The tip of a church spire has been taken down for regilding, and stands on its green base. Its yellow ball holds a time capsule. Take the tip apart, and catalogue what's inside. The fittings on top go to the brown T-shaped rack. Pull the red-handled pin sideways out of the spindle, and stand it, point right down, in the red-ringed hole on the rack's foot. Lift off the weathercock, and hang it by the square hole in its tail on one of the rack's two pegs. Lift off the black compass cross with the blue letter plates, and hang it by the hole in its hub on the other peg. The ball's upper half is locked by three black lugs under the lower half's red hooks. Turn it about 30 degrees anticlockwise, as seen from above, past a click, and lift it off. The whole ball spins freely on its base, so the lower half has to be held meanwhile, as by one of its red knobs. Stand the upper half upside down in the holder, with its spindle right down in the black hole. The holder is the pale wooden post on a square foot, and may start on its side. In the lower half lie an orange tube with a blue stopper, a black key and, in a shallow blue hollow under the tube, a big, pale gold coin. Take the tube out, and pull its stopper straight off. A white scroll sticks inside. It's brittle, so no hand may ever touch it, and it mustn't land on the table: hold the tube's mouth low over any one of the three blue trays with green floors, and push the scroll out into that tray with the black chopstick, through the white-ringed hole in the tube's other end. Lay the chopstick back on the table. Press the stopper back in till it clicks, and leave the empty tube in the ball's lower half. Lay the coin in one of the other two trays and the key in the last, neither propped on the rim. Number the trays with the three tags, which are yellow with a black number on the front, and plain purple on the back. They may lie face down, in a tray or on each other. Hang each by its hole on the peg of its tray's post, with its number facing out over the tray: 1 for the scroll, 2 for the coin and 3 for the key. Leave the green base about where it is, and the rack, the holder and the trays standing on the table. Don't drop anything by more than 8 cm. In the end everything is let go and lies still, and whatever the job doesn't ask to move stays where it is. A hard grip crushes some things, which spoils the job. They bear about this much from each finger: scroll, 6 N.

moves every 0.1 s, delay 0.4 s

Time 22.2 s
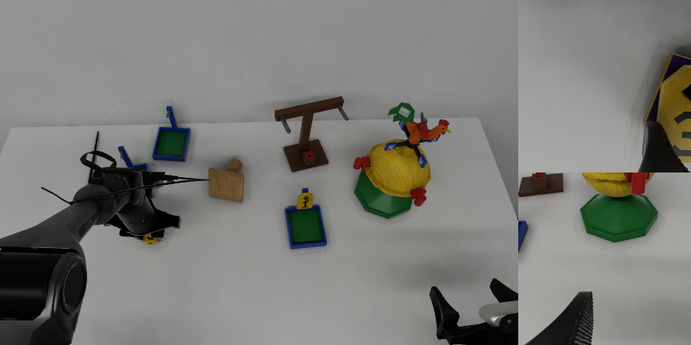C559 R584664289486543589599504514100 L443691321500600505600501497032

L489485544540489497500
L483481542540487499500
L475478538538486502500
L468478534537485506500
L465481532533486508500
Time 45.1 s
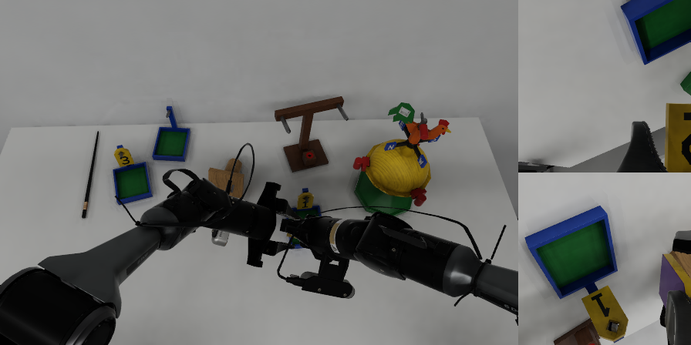C559 R518664313462583542410457504006 L516669314569571511523464590045

hold
hold
L501500501
hold
L501500502
L501500502
L501501502
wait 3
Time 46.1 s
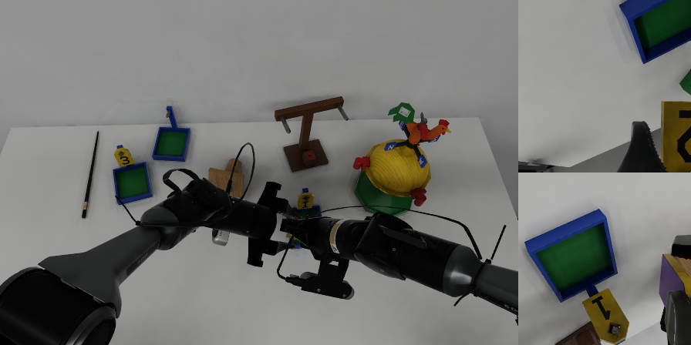C559 R517664313462583542410456505006 L516669314570571511523463590045

L500502500
L500502500
L500502500
L500502500
L500502499
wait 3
L500501500499500501495
L500501500499500501495
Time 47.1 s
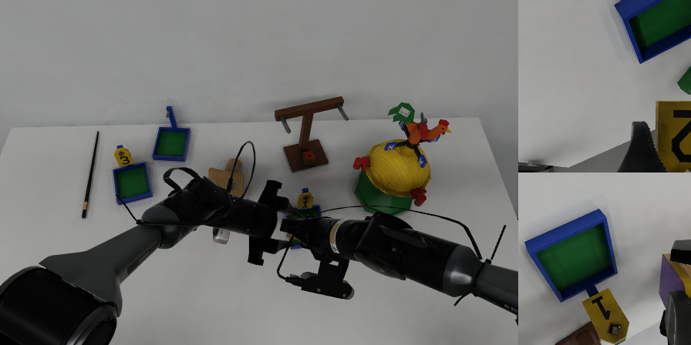C559 R517664313462583542410456505006 L517668315570571511523463590045

L500500500499500500494
L500499500500500500494
L500499499500500500494
L500499500500500500494
L500499500500500500494
L500499499500500500494
L500500499500500500494
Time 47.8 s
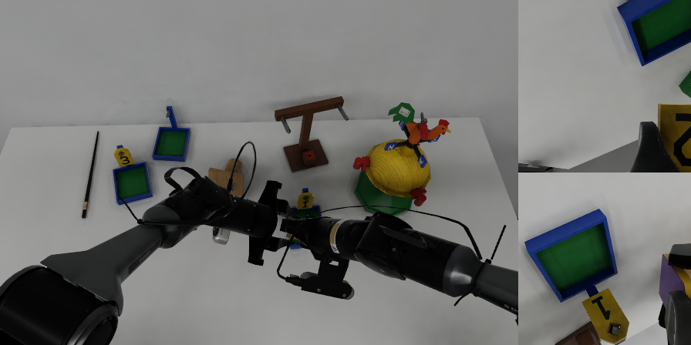C559 R517664313462583542410456505006 L516669315569572511523464590036

L500500499500500500495
L500500499500500500495
L500500499500500500507
hold
hold
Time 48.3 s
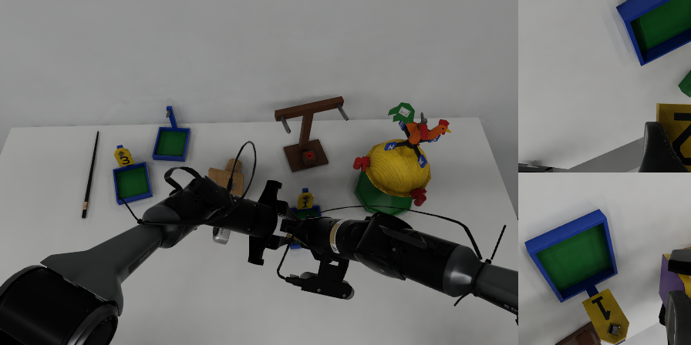C559 R517664313462583542410456505006 L516669315569572511523464590032

hold
R500499500500500500517
R500499500500500500517
R500499500500500500510
hold
L499499502
